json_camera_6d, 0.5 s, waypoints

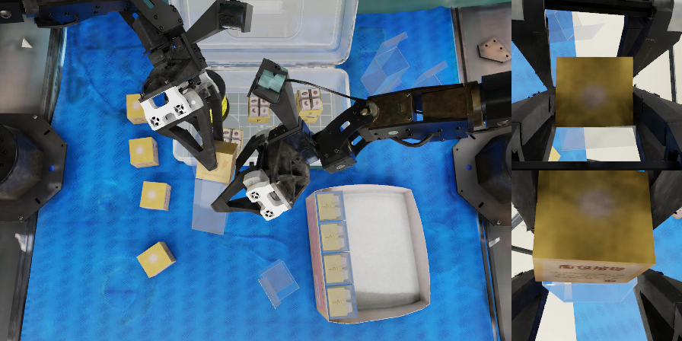R -39 27 482, -83 40 39, 13 -54 83, 50. L -56 -25 453, 43 85 29, -9 36 -93, 39. Camera 678, 0 -20 -98
{"right": {"position": [-0.039, 0.027, 0.482], "rotation": [-0.544, -0.740, -0.394, 0.130, -0.539, 0.832], "gripper": 0.050}, "left": {"position": [-0.056, -0.025, 0.453], "rotation": [0.898, -0.372, -0.236, -0.094, 0.363, -0.927], "gripper": 0.039}}

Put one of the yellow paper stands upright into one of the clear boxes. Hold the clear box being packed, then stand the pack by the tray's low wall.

{"right": {"position": [-0.040, 0.027, 0.481], "rotation": [-0.545, -0.738, -0.398, 0.128, -0.542, 0.831], "gripper": 0.040}, "left": {"position": [-0.060, -0.010, 0.448], "rotation": [0.883, -0.320, -0.343, -0.149, 0.501, -0.852], "gripper": 0.028}}
